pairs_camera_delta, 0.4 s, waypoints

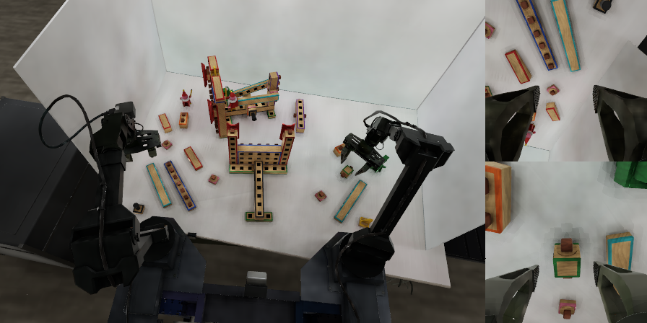R 401 20 1078, -20 62 76, 65 66 -38, 60. L -302 -15 860, -6 34 94, -97 19 -13, 54. Camera 996, 1 -50 -87

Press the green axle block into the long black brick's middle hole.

R: position x=-5 y=+18 z=+17 rotation rx=-0.7 ry=-0.4 rz=+0.2 grip=+1 | L: position x=+0 y=-1 z=+4 rotation rx=-0.5 ry=+0.2 rz=-0.1 grip=+1
